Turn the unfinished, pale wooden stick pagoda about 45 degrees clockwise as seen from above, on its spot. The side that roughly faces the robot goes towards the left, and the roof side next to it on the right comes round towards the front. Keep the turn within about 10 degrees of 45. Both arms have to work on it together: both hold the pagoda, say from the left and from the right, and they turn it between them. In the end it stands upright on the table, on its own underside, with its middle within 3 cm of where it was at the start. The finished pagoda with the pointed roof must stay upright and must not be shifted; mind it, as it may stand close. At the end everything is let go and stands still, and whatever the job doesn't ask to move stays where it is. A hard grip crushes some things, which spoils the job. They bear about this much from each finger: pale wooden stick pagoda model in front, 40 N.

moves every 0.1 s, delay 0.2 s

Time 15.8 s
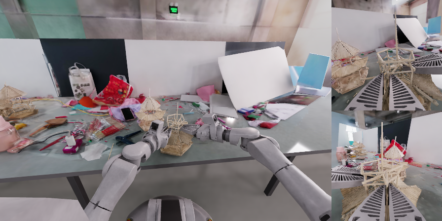C528 R525610414428524565567501574007e590594274 L508610410540525588589511457014e434599261 E500527

R499500494499512500500 L500499505501513500500
R498499494499512501500 L500499505500513501500
R498499495500513501500 L500499505500513501500
R498499495500513501500 L500499506501513500500
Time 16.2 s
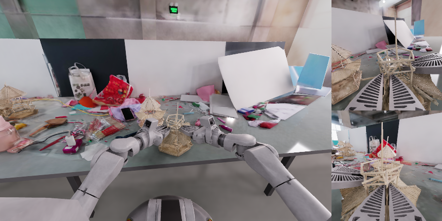C528 R525610413441525577579501561007e586598264 L508610411555525580581511442014e426595267 E500527

R497499495500512501500 L500500506501513500500
R496499495500511501500 L500499506500512501500
R495499495500511501500 L499499506500512501500
R495499495500511501500 L500499506500512500500
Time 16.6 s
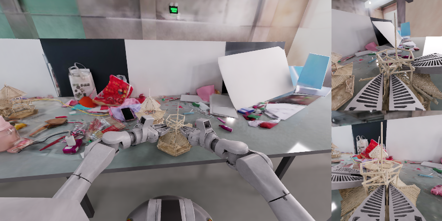C528 R525610412456525586589501545007e578600256 L508610413568525569569511428014e419590275 E500527

R495499495500511501500 L500499506500511500500
R496499496500510501500 L501499506501510501500
R495500496500509501500 L501500506501510501500
R495500496500508501500 L501500505500509500500
